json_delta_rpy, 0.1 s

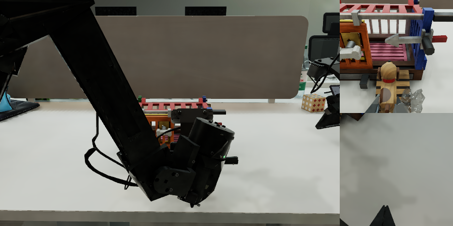R 295 -285 140, 52 37 -77, 57 -82 -1, 0. L 322 -29 71, 98 -2 -21, -2 -100 0, 16. Camera -228 17 343, 95 0 -32, 0 -100 0

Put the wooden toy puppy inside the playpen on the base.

{"left": {"position": {"x": 4.9, "y": -0.9, "z": -0.7}, "grip": 0.00}}
